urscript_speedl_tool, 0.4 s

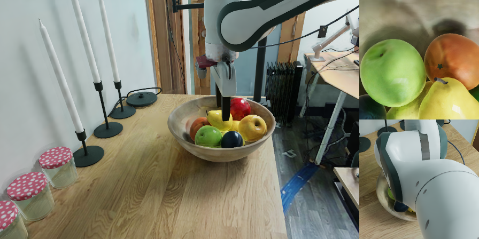R 104 373 679, 2 100 -3, -4 3 100, 80. Camera 510, -4 51 86, 100 7 0

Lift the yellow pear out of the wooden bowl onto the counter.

speedl(in_tool([0.001, 0.001, 0.043, 0.00, 0.00, 0.00]), a=5)
rq_move(0)
